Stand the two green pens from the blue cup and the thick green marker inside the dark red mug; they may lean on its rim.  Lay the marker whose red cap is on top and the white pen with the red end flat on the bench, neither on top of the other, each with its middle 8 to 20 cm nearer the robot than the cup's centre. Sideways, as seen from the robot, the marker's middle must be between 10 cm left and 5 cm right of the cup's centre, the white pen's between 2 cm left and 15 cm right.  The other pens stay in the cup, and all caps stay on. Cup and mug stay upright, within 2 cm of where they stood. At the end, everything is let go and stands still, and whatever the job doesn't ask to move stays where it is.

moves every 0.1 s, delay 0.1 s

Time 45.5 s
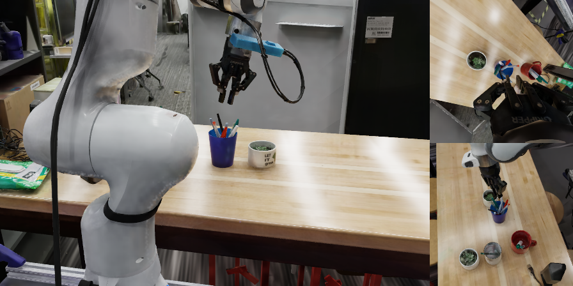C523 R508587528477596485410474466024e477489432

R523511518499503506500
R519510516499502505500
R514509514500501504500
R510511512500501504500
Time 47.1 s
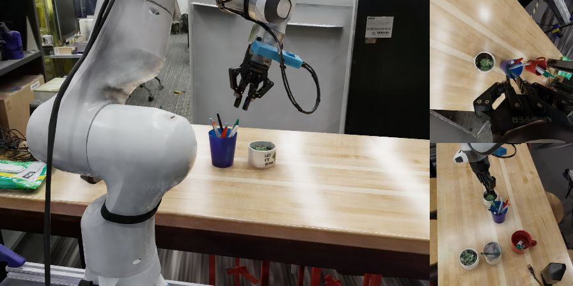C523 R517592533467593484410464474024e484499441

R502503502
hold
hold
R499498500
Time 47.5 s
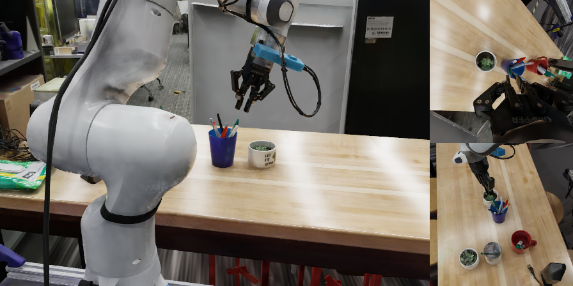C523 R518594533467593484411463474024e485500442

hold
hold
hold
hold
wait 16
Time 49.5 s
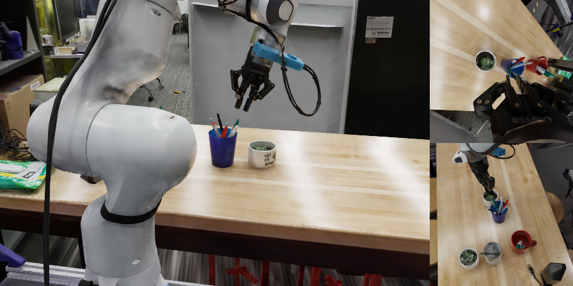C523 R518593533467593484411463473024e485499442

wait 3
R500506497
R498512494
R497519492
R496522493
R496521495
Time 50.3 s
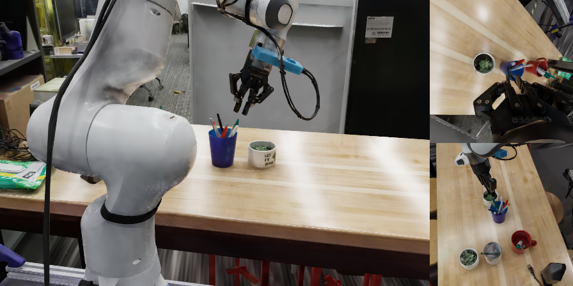C523 R516596531466592483411462474024e485499442

R498515498
R498512499503499499500
R499510501503498499500
R499510501503498499500
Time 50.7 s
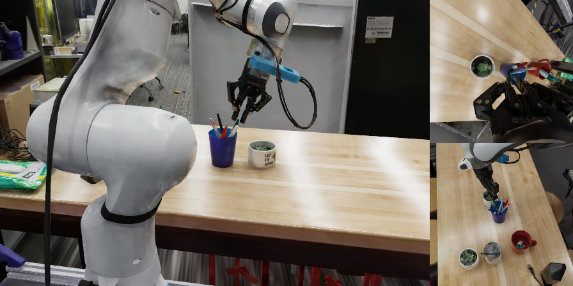C523 R515601529466592483411463475024e484499441

R499510502503499499500
R499509502503499499500
R500509503503499499500
R500508503
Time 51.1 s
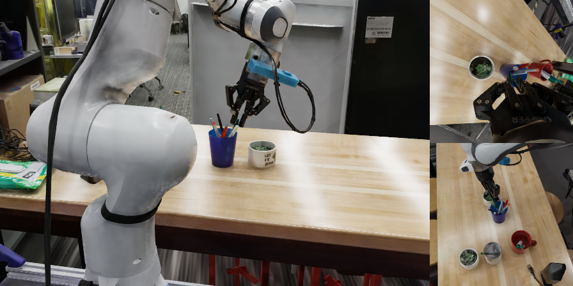C523 R514603529466593483411463475024e484498441

R500506503
R501504504
R502502504503499500492
R502502504503499500492
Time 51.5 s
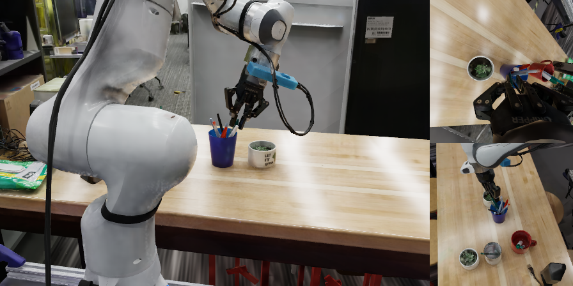C523 R514605528466593483411463475023e483498441

R502501504503499500494
R502502504
R502501504
R501501503
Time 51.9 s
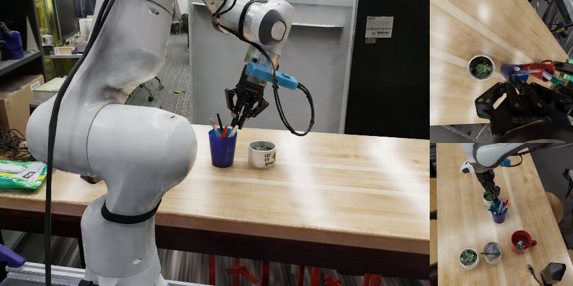C523 R514605529467593484411464474016e483498441

hold
hold
hold
hold
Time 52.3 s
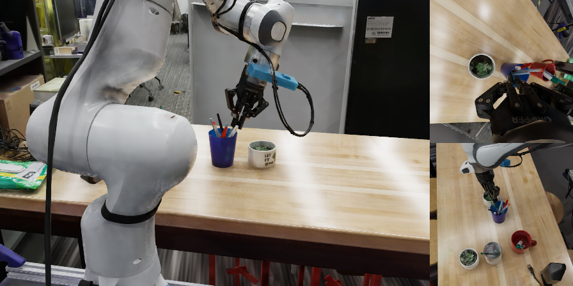C523 R514605529467593485411464473016e483498441

R501500500500500500484
R501500500500500500484
R500500500500500500487
R500500500500500500491
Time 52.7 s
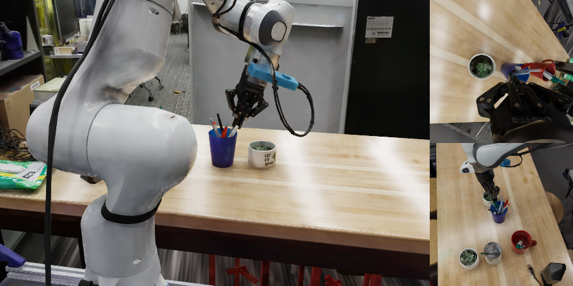C523 R514605529467593485411464473009e483498441

R500500500500500500491
R500500500500500500491
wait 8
R501497501
R502493502
R504485505
R507477507
R509466510
R510458511
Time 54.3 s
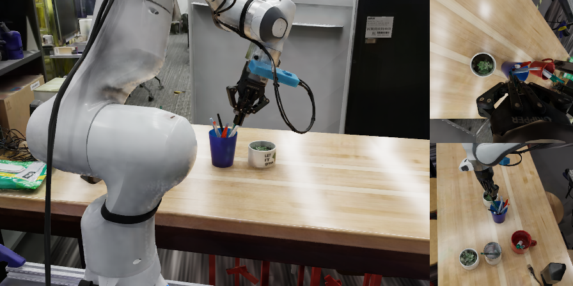C523 R515602531467594487411465472009e484498440

R509448510500500498491
R508442508502500496491
R505435503504501493491
R503430498505501491491
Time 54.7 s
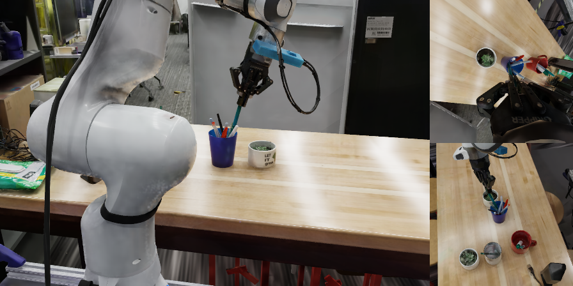C523 R518586535469595492410468469009e483495437

R501435495505501490491
R499443493504501491491
R497465492501501494491
R497485492498502496491
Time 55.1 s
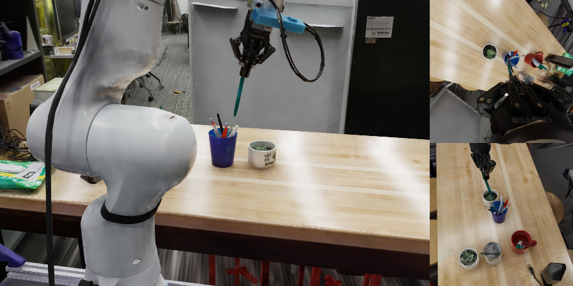C523 R519566536477597501408478467009e480489430

R498499493497502497491
R499506494496502498491
R500506496496501498491
R500503497497501498491
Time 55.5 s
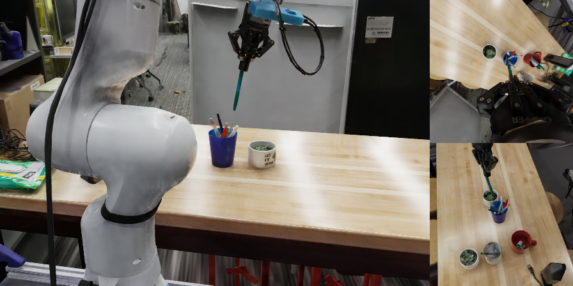C523 R518566534477597500408478467009e479488428

R500501499497501498491
R501500499
hold
R502500499
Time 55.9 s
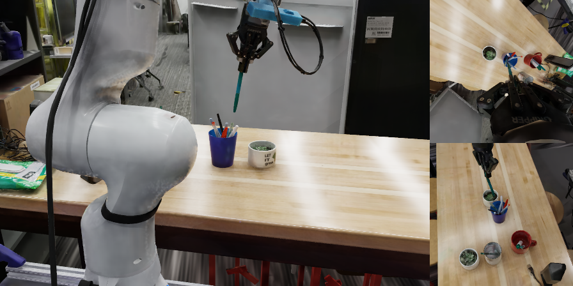C523 R518566534479598499407480468009e478488428

R502500500
hold
hold
hold
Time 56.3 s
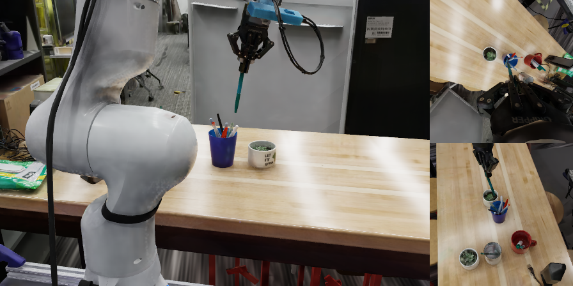C523 R518566534479598498407479469009e478488428

R500499502
R501499502
hold
hold
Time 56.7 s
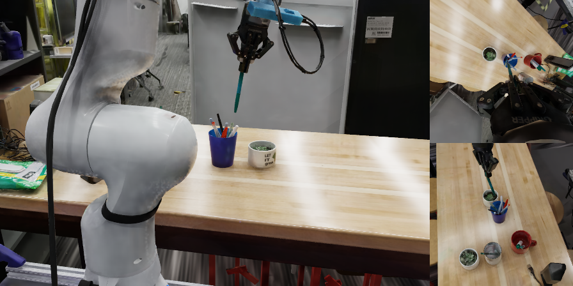C523 R518566534479598498407479469009e478488429

hold
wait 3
R485503498501500499491
R471506496501500498491
R457509493502500496491
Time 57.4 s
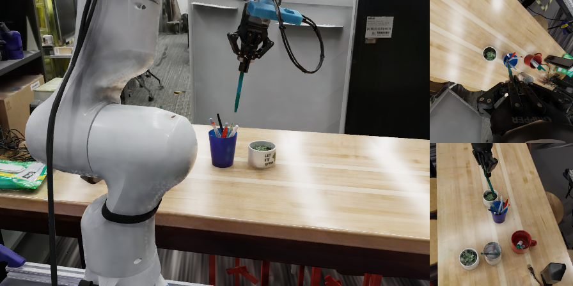C523 R516567534479598497408479468009e477488428

R450510491503500495491
R447510487504500494491
R462507486504501495491
R463507484504501495491
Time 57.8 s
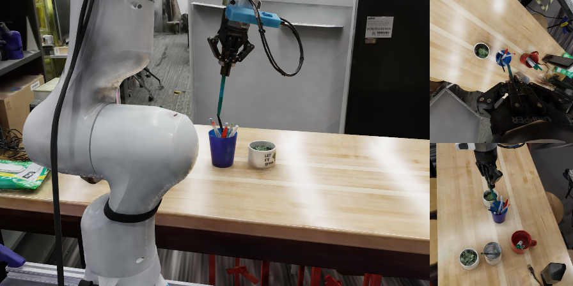C523 R502569534482598497407482467009e473485425

R463508484504501495491
R457510484504501495491
R464508487504501495491
R462508486504501495491
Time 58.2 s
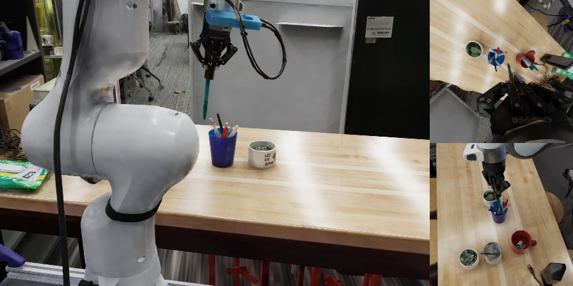C523 R493571533485599498407485467009e470482421

R461508486504501495491
R456510485504501494491
R465508487504500495491
R464509487504500495491
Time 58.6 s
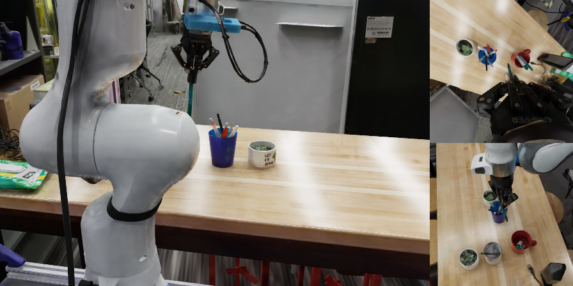C523 R482573531488599499406488467009e467481417

R463510486504500495491
R460512486504501495491
R461521486505501495491
R464529487505501495491
